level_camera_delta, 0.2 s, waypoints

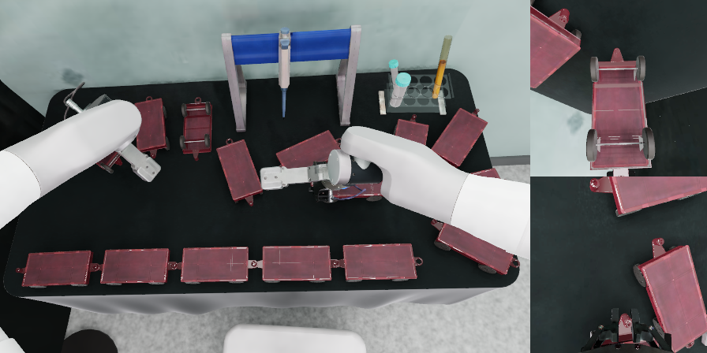R 55 815 331, -23 94 26, -2 -28 96, 14. L -467 683 438, -65 63 42, -54 1 -84, 18. Camera 886, -6 92 40, 100 7 0

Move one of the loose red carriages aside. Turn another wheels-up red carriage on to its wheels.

R498511499500501500486 L492501508509509514482
